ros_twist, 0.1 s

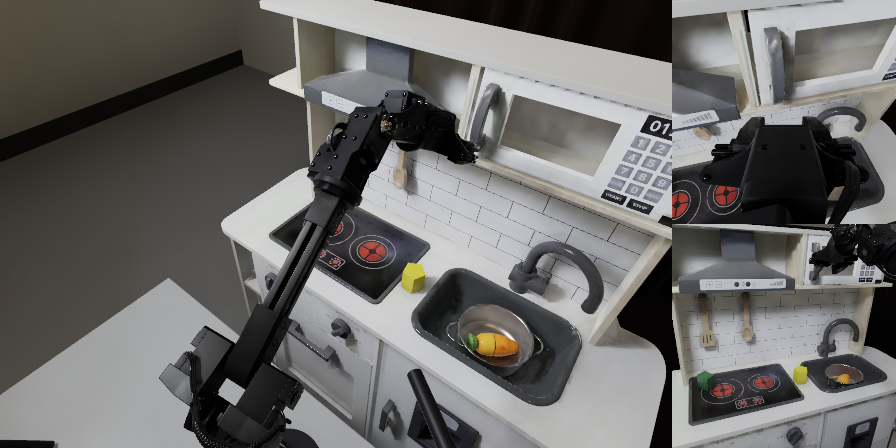R 332 -22 318, 85 -24 -48, -28 -96 -1, 37. Camera -112 -168 592, 59 44 -67, 59 -81 0

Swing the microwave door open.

twist: {linear: {x: 0.130, y: -0.015, z: 0.020}, angular: {x: 0.00, y: 0.00, z: 0.00}}
gripper: {position: 0.037}
